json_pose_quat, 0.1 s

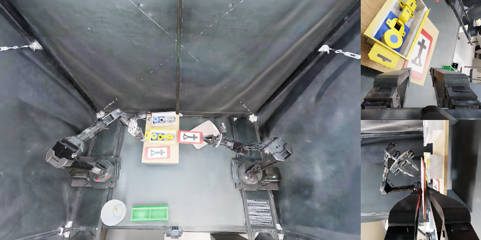R 192 -156 164, 26 97 -1, -2 0 -100, 3. L 167 201 195, -44 -59 -68, -66 -30 69, 31. Camera -164 1 1135, 44 -2 -90, 1 -100 3
{"right": {"position": [0.192, -0.156, 0.164], "rotation": [0.699, -0.703, 0.099, -0.087], "gripper": 0.003}, "left": {"position": [0.167, 0.201, 0.195], "rotation": [0.399, 0.805, -0.435, -0.055], "gripper": 0.031}}

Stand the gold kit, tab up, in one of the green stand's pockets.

{"right": {"position": [0.195, -0.154, 0.150], "rotation": [0.696, -0.706, 0.100, -0.089], "gripper": 0.000}, "left": {"position": [0.169, 0.211, 0.193], "rotation": [0.462, 0.797, -0.384, -0.053], "gripper": 0.030}}
